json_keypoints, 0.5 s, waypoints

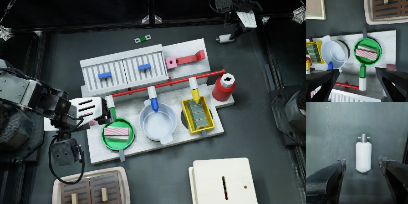R 332 -281 55, -5 30 -95, 99 11 -2, 48. L -51 154 202, 4 -36 -93, -4 93 -36, 62. Camera -283 18 805, 42 0 -91, -5 -100 -2
{"right": {"points": [337.9, -317.7, 169.6, 298.2, -285.1, 56.0, 365.7, -277.7, 54.8]}, "left": {"points": [-56.2, 197.1, 314.0, -52.7, 191.9, 187.4, -49.2, 115.8, 217.0]}}

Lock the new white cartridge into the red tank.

{"right": {"points": [344.3, -372.0, 144.2, 302.3, -290.1, 59.9, 370.7, -284.1, 59.6]}, "left": {"points": [-56.2, 197.2, 314.1, -52.7, 191.7, 187.5, -49.2, 115.8, 217.2]}}
